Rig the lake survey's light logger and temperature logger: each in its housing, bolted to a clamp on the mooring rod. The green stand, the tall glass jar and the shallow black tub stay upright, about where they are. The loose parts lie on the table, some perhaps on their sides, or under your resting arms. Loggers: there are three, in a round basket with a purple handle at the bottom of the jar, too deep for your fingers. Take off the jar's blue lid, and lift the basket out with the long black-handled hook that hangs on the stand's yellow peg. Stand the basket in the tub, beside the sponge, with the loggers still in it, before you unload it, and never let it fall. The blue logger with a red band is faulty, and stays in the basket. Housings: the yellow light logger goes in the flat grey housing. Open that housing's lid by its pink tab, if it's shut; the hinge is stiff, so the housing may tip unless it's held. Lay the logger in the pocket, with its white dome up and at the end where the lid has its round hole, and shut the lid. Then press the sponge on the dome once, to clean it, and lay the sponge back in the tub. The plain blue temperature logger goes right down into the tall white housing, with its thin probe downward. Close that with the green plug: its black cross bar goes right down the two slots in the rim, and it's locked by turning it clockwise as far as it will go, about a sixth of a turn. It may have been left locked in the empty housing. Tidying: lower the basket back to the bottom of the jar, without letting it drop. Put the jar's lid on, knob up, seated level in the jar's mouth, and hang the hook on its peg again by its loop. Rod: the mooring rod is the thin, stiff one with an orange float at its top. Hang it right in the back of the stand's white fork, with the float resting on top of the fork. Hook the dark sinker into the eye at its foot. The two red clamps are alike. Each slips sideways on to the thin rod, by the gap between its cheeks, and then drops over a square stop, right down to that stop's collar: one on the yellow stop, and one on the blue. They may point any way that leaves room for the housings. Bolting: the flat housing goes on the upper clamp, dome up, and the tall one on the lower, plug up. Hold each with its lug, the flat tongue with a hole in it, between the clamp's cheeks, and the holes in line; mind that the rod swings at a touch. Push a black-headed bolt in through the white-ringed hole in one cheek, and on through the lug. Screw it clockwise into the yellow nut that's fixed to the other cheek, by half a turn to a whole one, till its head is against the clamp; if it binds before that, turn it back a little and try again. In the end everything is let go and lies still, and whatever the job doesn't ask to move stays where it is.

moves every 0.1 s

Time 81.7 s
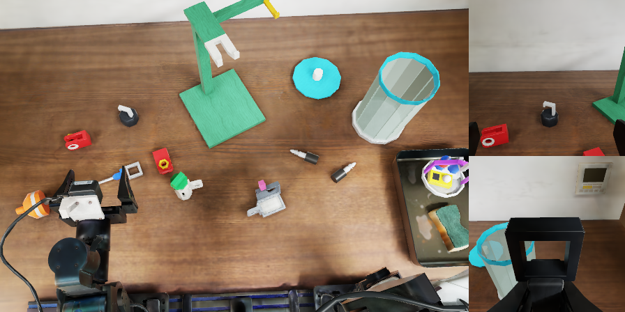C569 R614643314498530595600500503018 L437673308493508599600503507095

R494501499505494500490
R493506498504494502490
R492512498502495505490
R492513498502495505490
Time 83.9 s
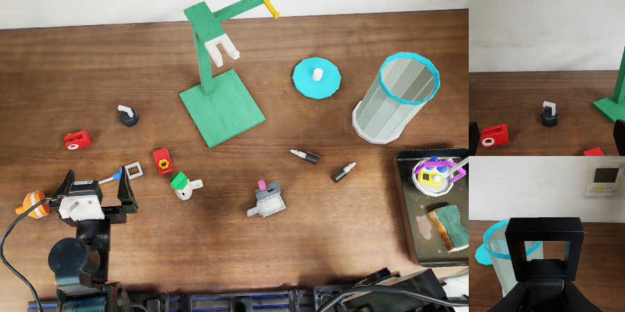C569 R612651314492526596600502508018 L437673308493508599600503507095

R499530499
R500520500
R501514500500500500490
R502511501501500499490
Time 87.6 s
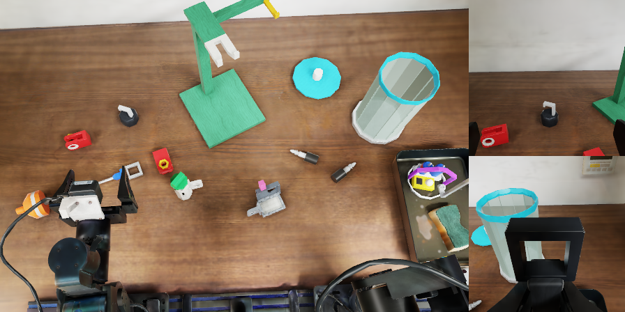C569 R614662306493528596600504506018 L437673308493508599600503507095

R496449502503497497490
R496460502504498495490
R498472502504498493490
R497480501504498495490
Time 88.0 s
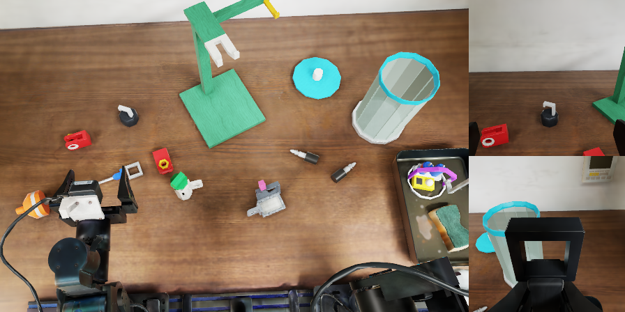C569 R614655306493528596600504506018 L437673308493508599600503507095

R497482501503498496490
R497482501503498496490
R498482501503498495490
R498485501503498496490
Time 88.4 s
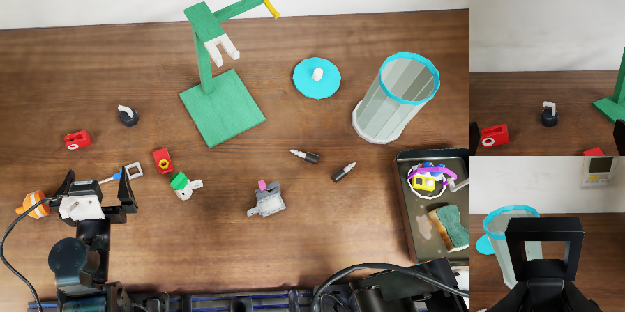C569 R614653306493527596600503506018 L437673308493508599600503507095

R497490501502498497490
R498495501
R499498500
R499499500
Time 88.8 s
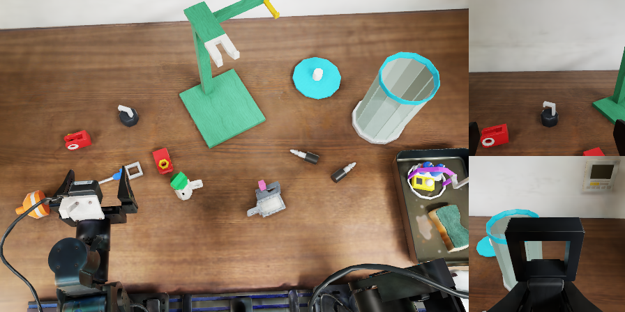C569 R613651306492525596600501508018 L437673308493508599600503507095

hold
hold
hold
hold
R488504510498497500490
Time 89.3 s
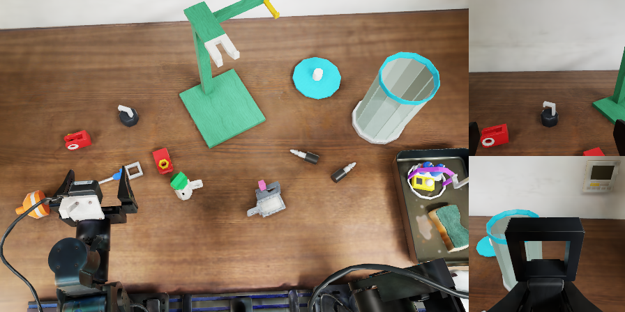C569 R613651306492525596600500509018 L437673308493508599600503507095

R476507519495493500490
R478509516494495501490
R479516516492496503490
R477520518491496503490
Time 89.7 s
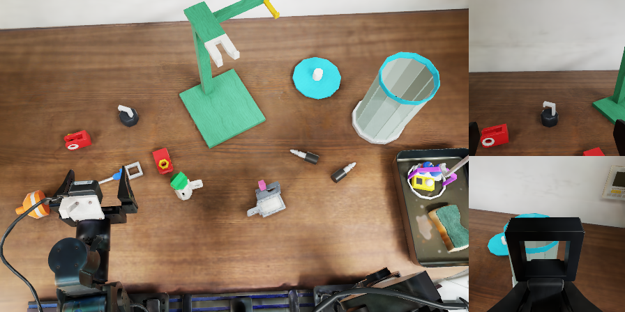C569 R604649313483528594598495520018 L437673308493508599600503507095

R470522522489495503490
R479522515490498504490
R481524515490499503490
R478526517491499503490
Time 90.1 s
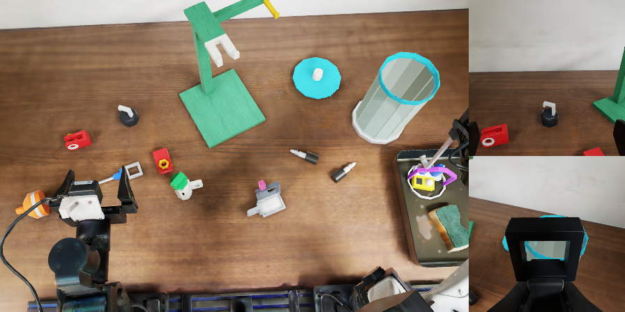C569 R594651320474534591595493530018 L437673308493508599600503507095

R471527521490497502490
R480524514491500503490
R481524515491501503490
R478525517492501502490
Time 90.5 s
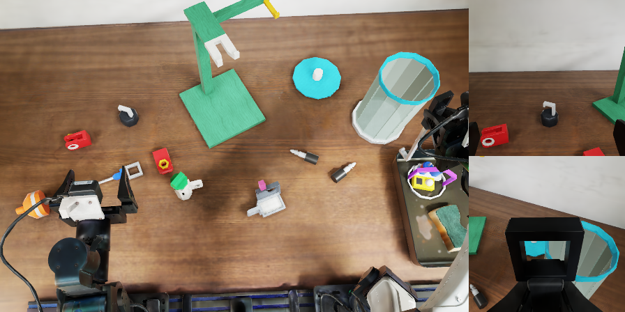C569 R584654326468537587592492538018 L437673308493508599600503507095

R471526520492500502490
R481525514492502502490
R482525515493503503490
R480525519494503502490
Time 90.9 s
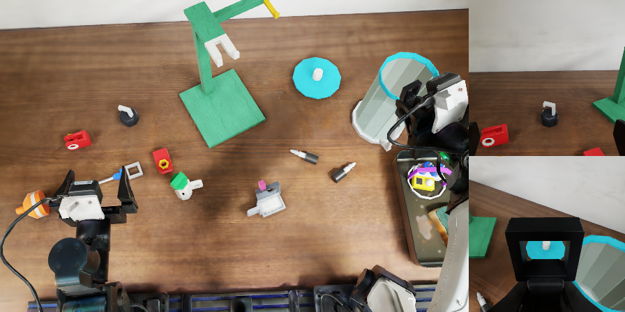C569 R574655333463538585589490544018 L437673308493508599600503507095

R473528522494502503490
R484528517492504504490
R486531518492505504490
R483530523494505504490
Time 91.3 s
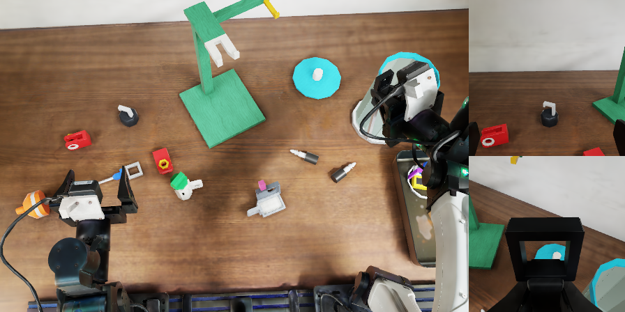C569 R564657339459536584587488548018 L437673308493508599600503507095

R475531526494504504490
R485531519492505504490
R486530520493506505490
R484527524495506504490
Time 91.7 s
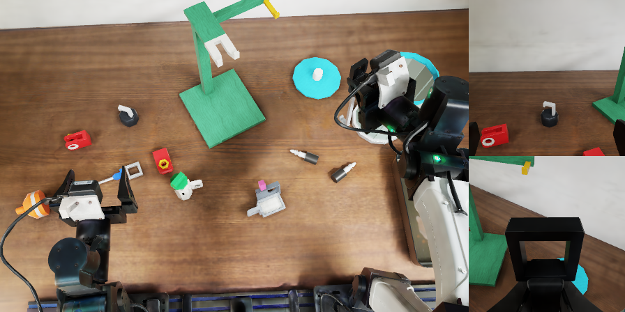C569 R555659347456534583586489550018 L437673308493508599600503507095

R477530528495505505490
R486530521493506504490
R488527523494507505490
R485522527496507505490
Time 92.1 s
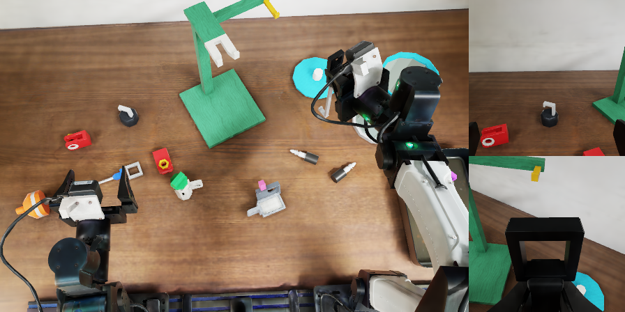C569 R546663354453532582585491552018 L437673308493508599600503507095

R479521532497506505490
R487517526497506504490
R488510528499507504490
R485507532500507505490
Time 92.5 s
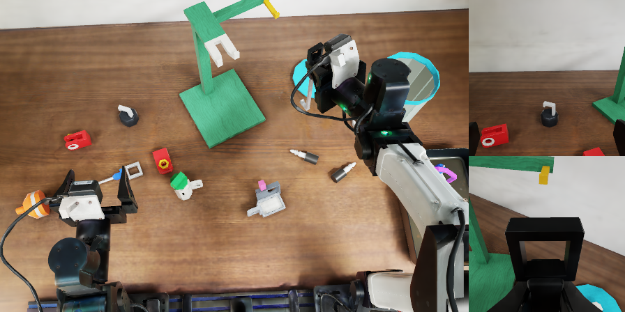C569 R538666362452530582585494552018 L437673308493508599600503507095

R479509537500506506490
R487512529498507505490
R489512527498507505490
R490508527499507504490
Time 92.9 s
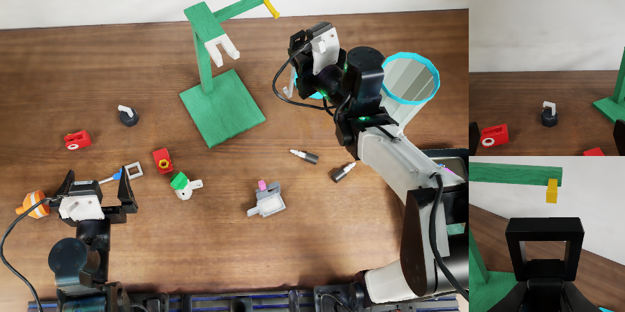C569 R530667370451527583585496552018 L437673308493508599600503507095

R488508528499507504490
R491510525499507504490
R496509519499507503490
R500509517498506503490
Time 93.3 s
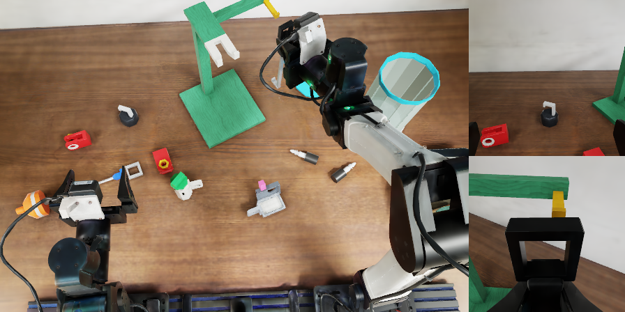C569 R525668376451525584586498551018 L437673308493508599600503507095

R501507517498506502490
R500507517498505502490
R500509515498505501490
R500511513497505501490
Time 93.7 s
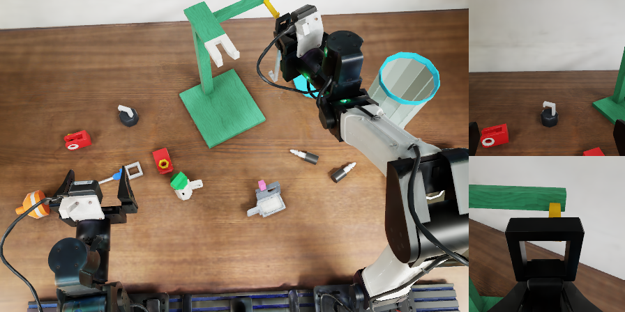C569 R524667380451523584586498550018 L437673308493508599600503507095

R500512513497505501490
R500511514497505501490
R502512511497505501490
R503512509497505501490
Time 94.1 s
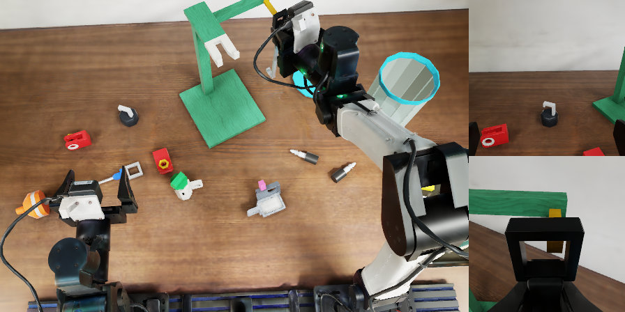C569 R523667382451523584586498550018 L437673308493508599600503507095

R504512507497505501490
R504512506497505501490
R504512506497505501490
R504512506497505501490
R504510505497504501490
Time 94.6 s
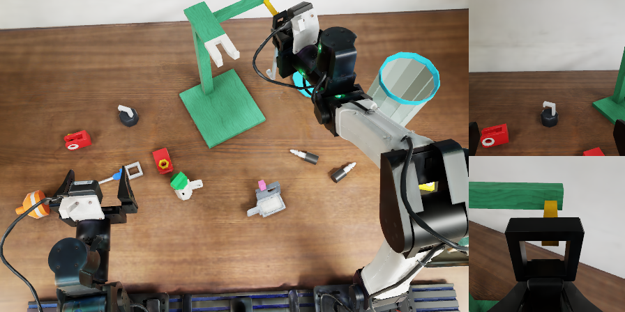C569 R524669383453525585588499548018 L437673308493508599600503507095

R503504503
R501500502
hold
hold
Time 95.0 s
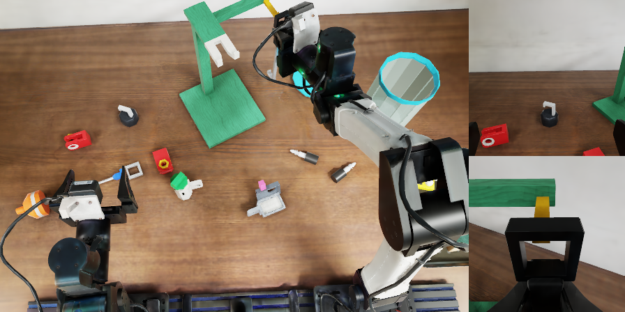C569 R524670384455525586589500546018 L437673308493508599600503507095

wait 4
R499500501
R498501502
R498501502
R497502502
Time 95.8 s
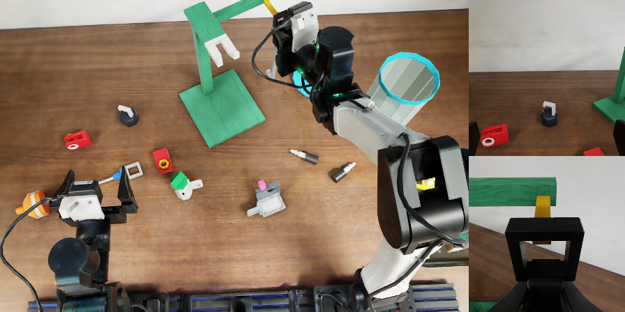C569 R524670384455526586589501546018 L437673308493508599600503507095

R498501503
R498500504
R498499504
R498500504
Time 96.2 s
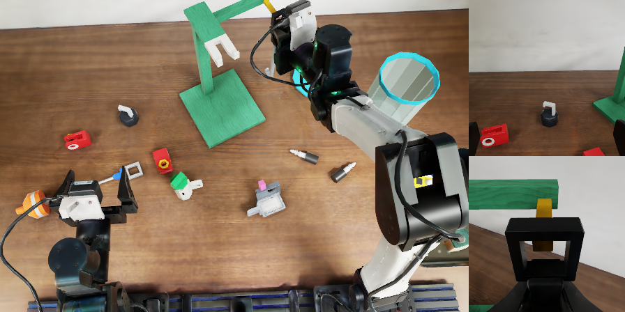C569 R523670385455525585588500547018 L437673308493508599600503507095

R498500504
R499501504
R500501502
R500502501
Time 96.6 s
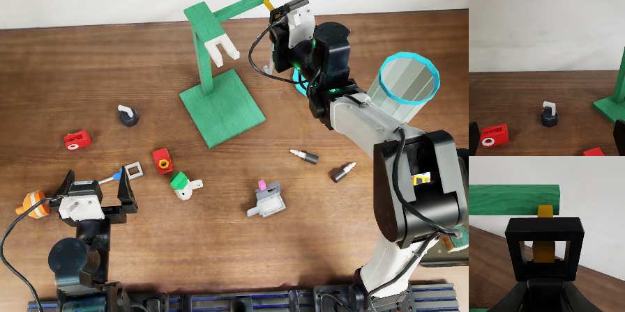C569 R522670387454525586588500547018 L437673308493508599600503507095

R501502500
R501502500
R501502500
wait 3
R499501503
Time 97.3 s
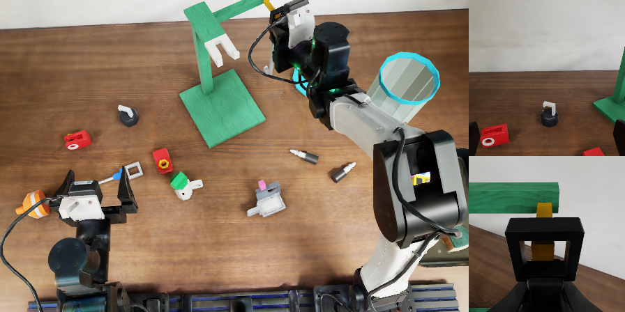C569 R522670387455525586588500547018 L437673308493508599600503507095

R498500505
R497500506
R496499506
R496499506
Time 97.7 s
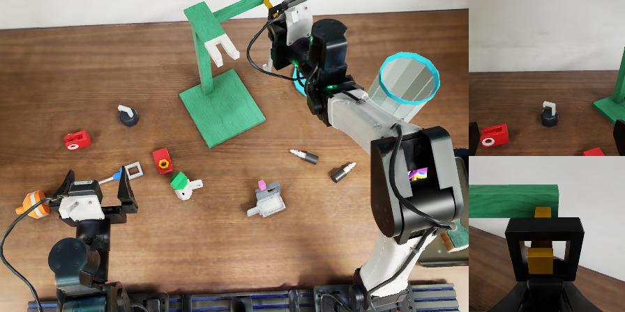C569 R521670389455525586588500547018 L437673308493508599600503507095

R496499507
R497502504
R498505502
R499507500
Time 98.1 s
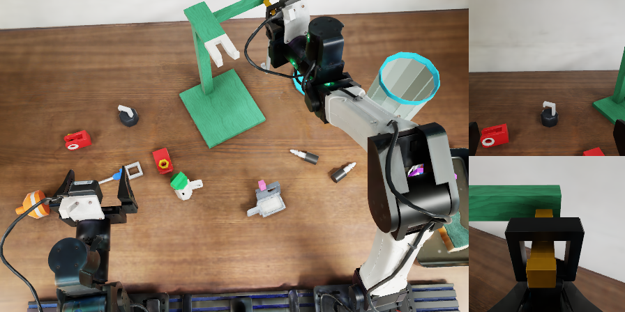C569 R520671390455526585588500547018 L437673308493508599600503507095

R500507500
R500507499
R500506499
R501506498
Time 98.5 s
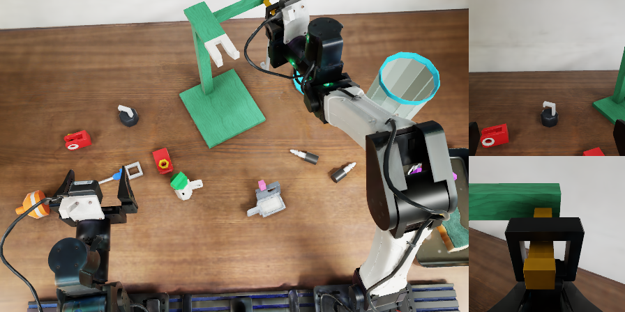C569 R520671390455525586589500547018 L437673308493508599600503507095

R501506498
R500505498
R500505498
R501506498
R501507498
